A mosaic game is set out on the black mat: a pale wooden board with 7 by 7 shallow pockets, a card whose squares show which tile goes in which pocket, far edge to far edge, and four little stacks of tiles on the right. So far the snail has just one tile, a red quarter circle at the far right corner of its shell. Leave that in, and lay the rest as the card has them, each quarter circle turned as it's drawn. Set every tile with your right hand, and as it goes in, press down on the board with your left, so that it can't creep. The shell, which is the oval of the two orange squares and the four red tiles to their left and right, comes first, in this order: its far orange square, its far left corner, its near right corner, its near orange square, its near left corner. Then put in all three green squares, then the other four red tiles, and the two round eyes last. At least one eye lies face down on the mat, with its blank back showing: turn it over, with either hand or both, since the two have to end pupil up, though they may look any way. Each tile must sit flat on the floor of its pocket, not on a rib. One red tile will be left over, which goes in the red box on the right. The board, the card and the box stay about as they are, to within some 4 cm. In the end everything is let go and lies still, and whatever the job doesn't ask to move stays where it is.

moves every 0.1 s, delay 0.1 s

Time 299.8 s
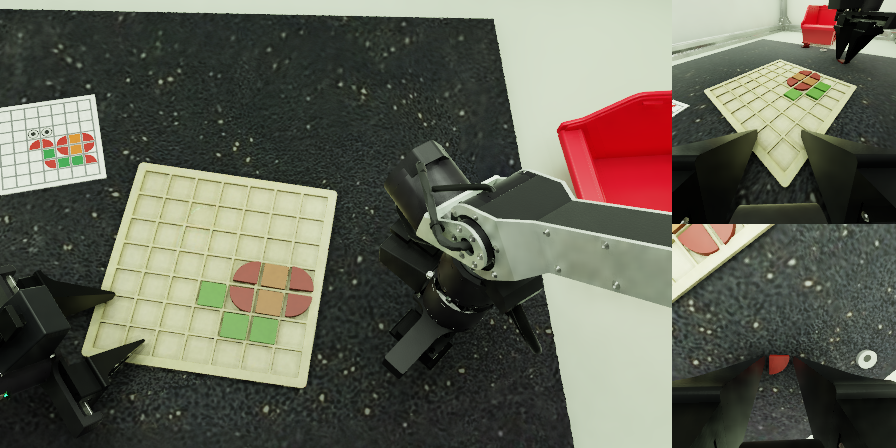C562 R541670309501600500568500573036 L466668310564557552560505420053

L484530478486496509500
L484530478486496509500
R500500500500500500481 L484530479487496510500
R500500500500500500481 L484530479486496510500
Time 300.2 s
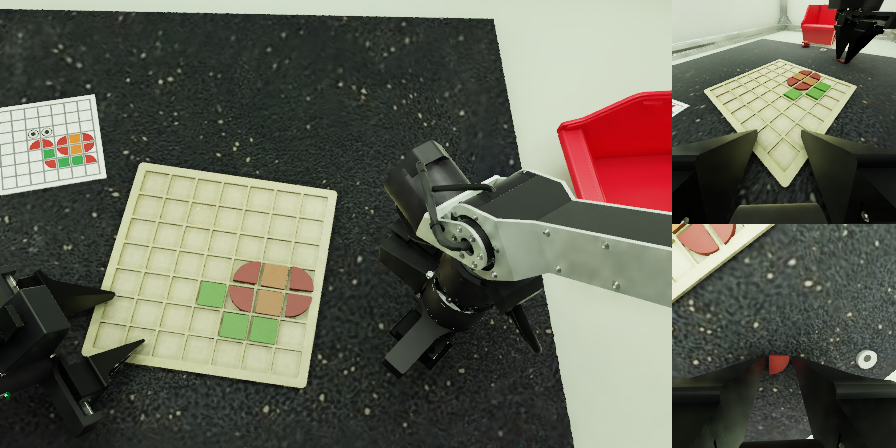C562 R541670309501600500568500573032 L466668310564557551560505420053

R500500500500500500489 L484529479486496509500
R500500500500500500494 L483530478486496509500
R500500500500500500494 L484530478487496509500
R500500500500500500494 L484530479487496510500
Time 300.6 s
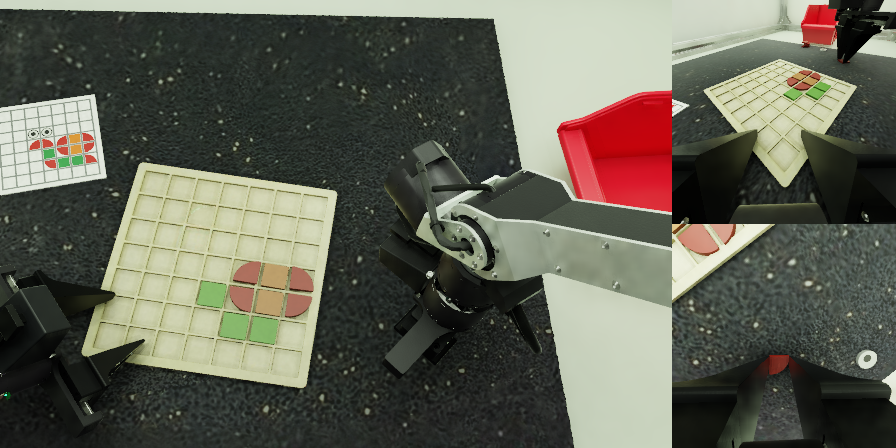C562 R541670309501600500568500573023 L466668310564557551560505420053

R500494500500500500504 L484529479487496510500
R500488500 L483530478486496510500
R492483501501494501500 L483530479486495510500
R482479504503489502500 L484530479486496510500
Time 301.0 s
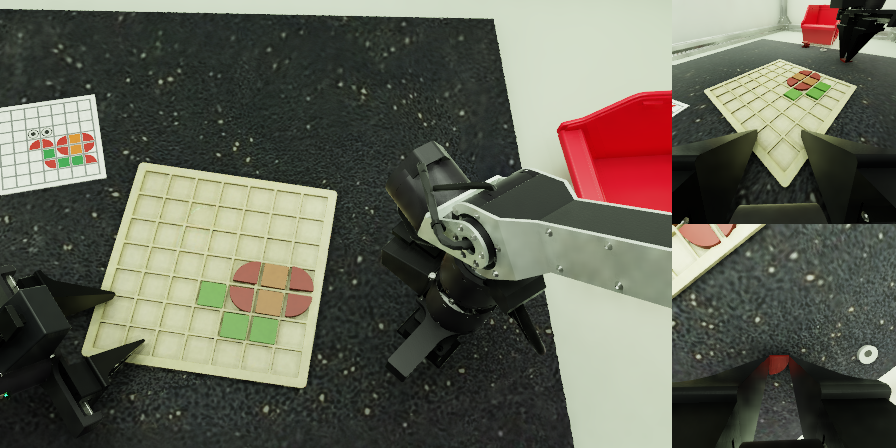C562 R541668308502600498567500574023 L466668310564557551560505420053

R470481504504487502500 L484530478486496510500
R462484503504487502500 L484530478486496509500
R464488502503488502500 L483530479487496509500
R464493501502488501500 L484529479487496509500
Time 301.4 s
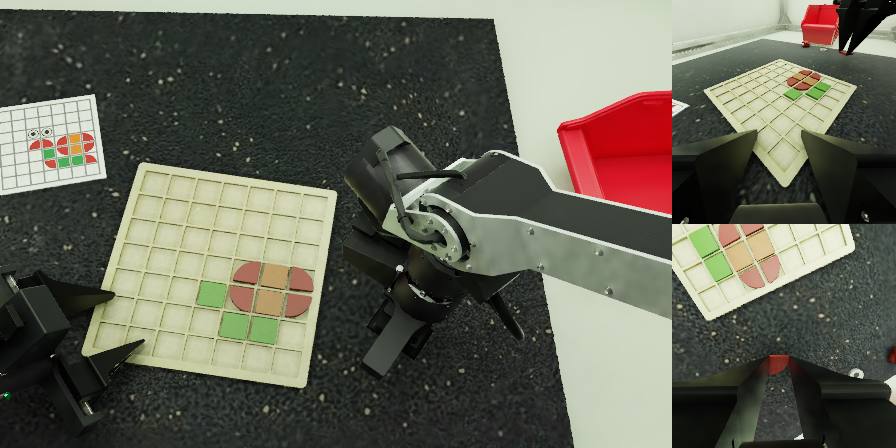C562 R531662309498600503555499584023 L466668310564557551560505420053

R463497501502488500500 L484530478487496510500
R464499501502488500500 L484530479487496510500
R465504500502488500500 L483529479487495510500
R467507501502489499500 L483529479487495510500
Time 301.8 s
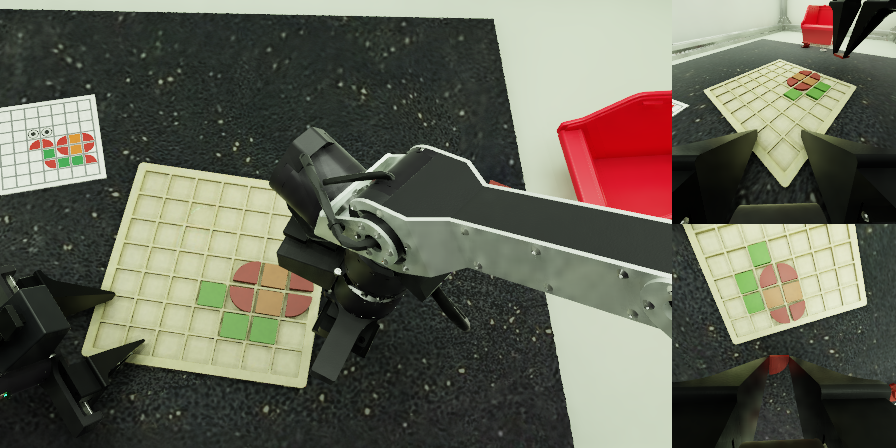C562 R518661309496600505542497591023 L466668310564557551560505420053

R471508500501490499500 L483530479486496510500
R479507500501492500500 L484530479486496509500
R484508500501492500500 L484530478486496509500
R487508500502491500500 L484530478487496509500
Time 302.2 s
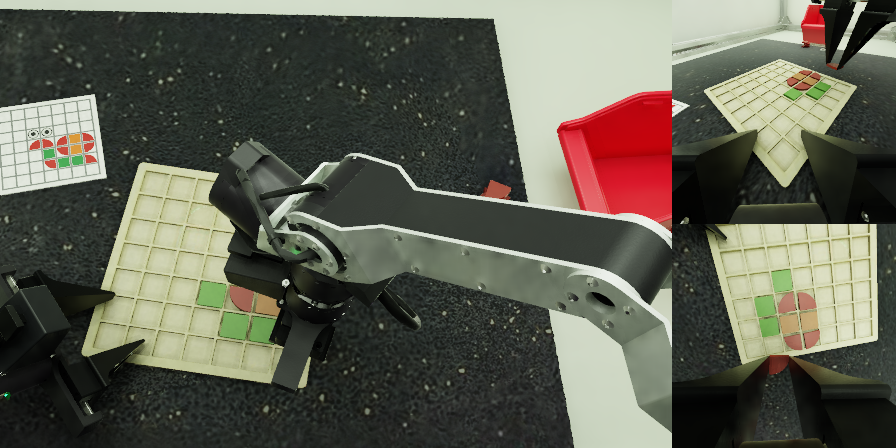C562 R508663309496600506530496595023 L466668310564557551560505420053

R488508500502492500500 L484529479487496509500
R490507500502494499500 L484530478486496510500
R493504500501496499500 L484530479486496510500
R495504500501495500500 L484530479486496510500
